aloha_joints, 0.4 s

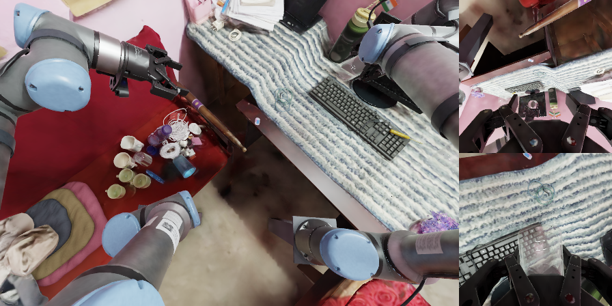R joints -93 -104 -100 -57 106 -117, 602 -390 514, 19 27 -94, 87 39 29, 71. L joints -64 -72 -117 -88 46 -81, 440 165 631, 24 -67 -70, 94 34 0, 88. Camera 89 -6 1074, 29 5 -95, 7 -100 -3
[-1.110, -1.255, -2.051, -1.529, 0.794, -1.419, 1.00, -1.615, -1.809, -1.739, -0.988, 1.853, -2.047, 0.81]

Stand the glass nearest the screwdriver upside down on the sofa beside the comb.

[-1.110, -1.255, -2.051, -1.529, 0.794, -1.419, 1.00, -1.280, -1.820, -1.740, -0.919, 2.044, -1.592, 0.36]
